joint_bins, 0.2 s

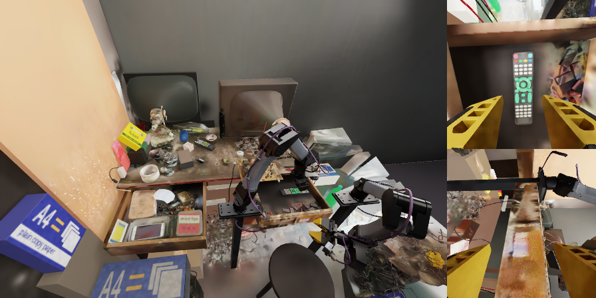R joints 146 145 40 15 85 0, -98 -47 -77, 55 83 -9, 4 8 100, 93. L joints -70 113 66 -30 5 20, 122 -59 -13, 0 -25 -97, -100 0 0, 54. Camera -441 440 729, 78 -9 -62, -11 -99 0

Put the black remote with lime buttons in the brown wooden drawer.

128 128 128 128 128 128 255 129 114 149 95 127 125 145
